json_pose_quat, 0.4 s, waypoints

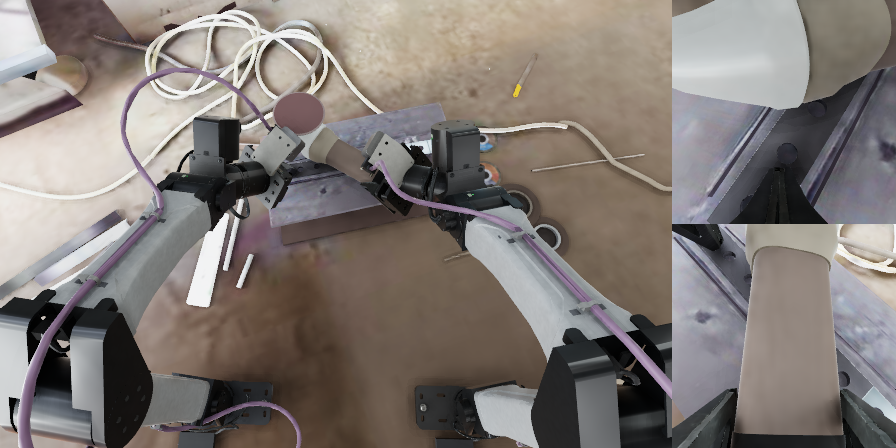R 399 -55 148, 48 63 -60, 85 -50 16, 50. L 414 104 126, 49 -50 -72, -70 -71 1, 0. Camera 108 -10 732, 32 4 -95, 2 -100 -3
{"right": {"position": [0.399, -0.055, 0.148], "rotation": [0.156, -0.758, -0.477, -0.416], "gripper": 0.050}, "left": {"position": [0.414, 0.104, 0.126], "rotation": [0.148, 0.858, -0.351, 0.345], "gripper": 0.000}}

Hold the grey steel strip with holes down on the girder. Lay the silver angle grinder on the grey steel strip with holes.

{"right": {"position": [0.420, -0.057, 0.126], "rotation": [0.124, -0.753, -0.471, -0.442], "gripper": 0.008}, "left": {"position": [0.402, 0.112, 0.099], "rotation": [0.144, 0.882, -0.335, 0.299]}}
